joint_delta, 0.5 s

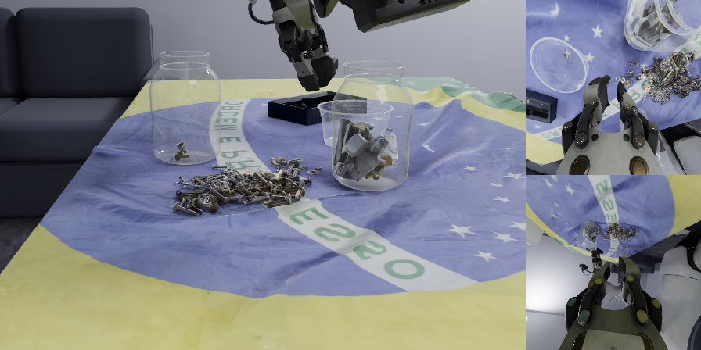R joints 45 -44 -69 -83 123 44 36, 447 -256 243, 4 61 -79, -95 -22 -21, 13. L joints 22 -55 -16 -81 23 11 -62, 518 157 119, 30 -17 -94, -52 -85 -1, 11. Camera 371 -774 266, 7 95 -29, 100 -7 0

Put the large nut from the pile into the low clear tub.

R500500500500500500500501 L483469555458528389464499
